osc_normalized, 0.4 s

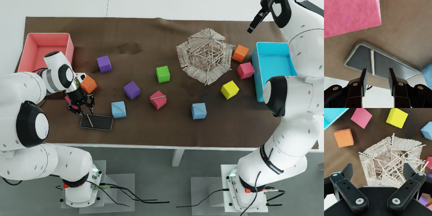R 595 -382 338, -10 22 -97, -79 58 21, 88. L 272 386 56, -42 -26 -87, 50 -86 2, 36. Camera -175 9 1197, 39 0 -92, 3 -100 1

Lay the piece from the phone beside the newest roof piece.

[0.000, 0.000, 0.000, 0.000, 0.000, 0.000, -1.00, -0.002, -0.001, -0.067, -0.004, 0.001, -0.002, 0.18]
